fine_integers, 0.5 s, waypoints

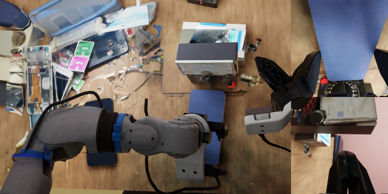R 318 -172 102, 75 63 -21, 27 -1 96, 0. L 213 -64 24, 18 -2 -98, 8 100 0, 69. Camera 153 -194 712, 16 34 -93, 6 -94 -33
31800,-17184,10173,10876,18608,16456,0,21336,-6415,2382,1250,29619,-153,6892

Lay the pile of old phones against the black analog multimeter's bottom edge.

31810,-17190,10190,10873,18605,16461,0,22346,-6645,1228,1189,29579,-18,8180
